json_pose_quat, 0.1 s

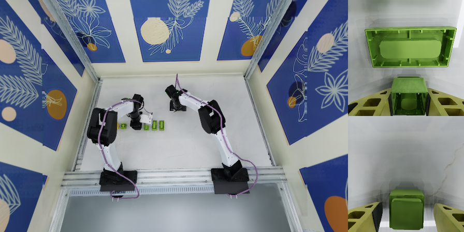R 448 -36 14, 32 -2 -95, -5 -100 1, 54. L 323 223 18, 0 1 -100, -100 2 0, 31. Camera -167 -5 965, 51 0 -86, -2 -100 -1
{"right": {"position": [0.448, -0.036, 0.014], "rotation": [0.008, 0.986, -0.024, 0.163], "gripper": 0.054}, "left": {"position": [0.323, 0.223, 0.018], "rotation": [0.003, -0.701, 0.713, 0.003], "gripper": 0.031}}

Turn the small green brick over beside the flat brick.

{"right": {"position": [0.447, -0.037, 0.013], "gripper": 0.011}, "left": {"position": [0.322, 0.222, 0.018], "gripper": 0.065}}
